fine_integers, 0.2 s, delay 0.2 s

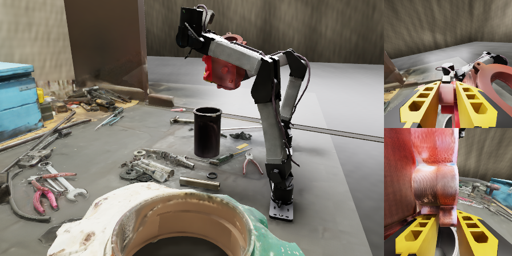R 337 -98 336, 23 97 1, 96 -23 16, 24. L 325 -30 508, -23 -97 -1, -96 23 -16, 24. Camera 37 1084 563, 29 -89 -35, -95 -31 0
33662,-9832,33585,-13086,-12129,-14945,2390,32490,-2977,50763,9452,-14153,11491,2392

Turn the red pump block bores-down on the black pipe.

30301,-9183,31119,-14570,-8666,-11202,0,37625,-3647,47682,12184,-10860,8394,0
